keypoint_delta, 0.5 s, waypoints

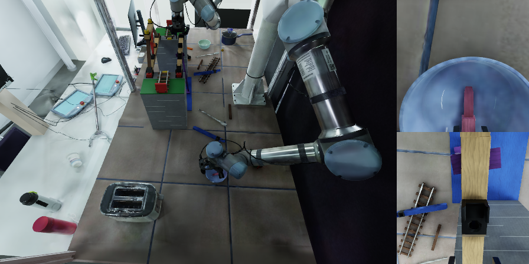R -120 602 1225, -1 94 35, -100 0 -2, 44. L 141 972 385, 21 98 5, -17 -1 99, 27. Camera 1019, 1 82 57, 100 -1 0

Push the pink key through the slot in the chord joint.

R500499500495501500504501500 L504518501500500505501501496
